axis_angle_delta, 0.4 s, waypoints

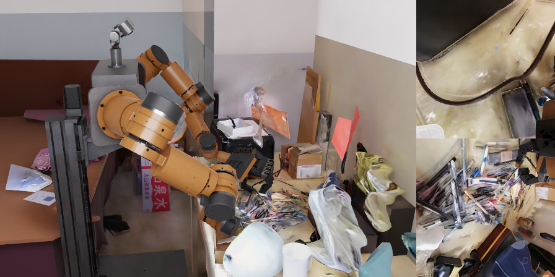R 453 -75 222, 55 38 -74, -81 4 -58, 24, tips -97 -80 142, -87 -102 145, -62 -118 142, -37 -90 42, -19 -109 33. L 552 120 20, 5 11 -99, 100 7 6, 25, tips -98 80 143, -88 102 140, -62 119 143, -37 90 42, -18 109 35. Camera 32 -1706 984, 13 93 -34, 99 -14 0

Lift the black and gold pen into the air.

right position: 0.0 0.0 0.0; gripper: 2.3; thumb: 0.0 0.0 0.0; index: 0.0 0.0 0.0; middle: 0.0 0.0 0.0; ring: 0.0 0.0 0.0; little: 0.0 0.0 0.1
left position: -0.1 -0.2 0.4; rotation: 0.61 -0.77 0.19 2.5; gripper: 2.4; index: 0.0 0.0 0.1; ring: 0.0 0.0 0.0; little: 0.0 0.0 0.0
